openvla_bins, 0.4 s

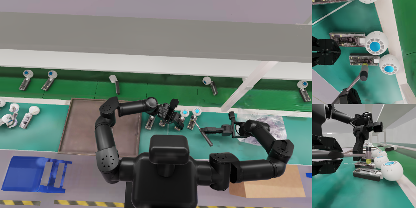R 313 180 1202, -98 5 20, 20 45 87, 22. L 179 164 1258, 47 54 70, 77 14 -63, 0. Camera 1276, 1 -39 -92

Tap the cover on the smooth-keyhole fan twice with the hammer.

128 128 128 128 128 128 0 144 127 130 119 144 120 0
